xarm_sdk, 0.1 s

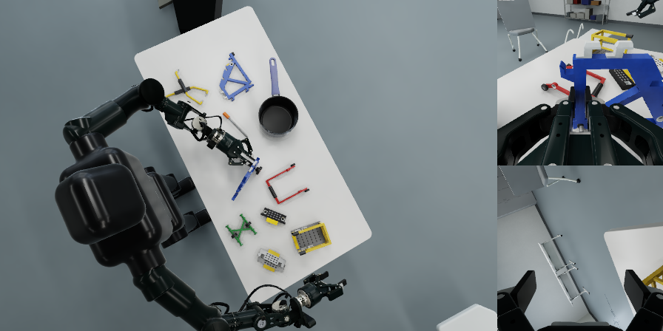R 510 -560 176, 91 -5 -42, -37 40 -84, 88. L 442 -28 123, 47 -84 -27, -88 -48 0, 14. Camera 320 -207 1512, 7 13 -99, 88 -47 0
right.set_servo_cartesian([509.6, -560.3, 175.8, -116.5, 20.2, -103.0])
right.set_gripper_position(850)
left.set_servo_cartesian([441.7, -28.2, 123.1, -179.4, -74.5, -61.8])
left.set_gripper_position(136)

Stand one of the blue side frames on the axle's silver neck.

right.set_servo_cartesian([509.6, -560.4, 175.9, -116.5, 20.2, -103.0])
left.set_servo_cartesian([440.9, -29.7, 118.0, -179.9, -74.6, -61.3])
left.set_gripper_position(0)
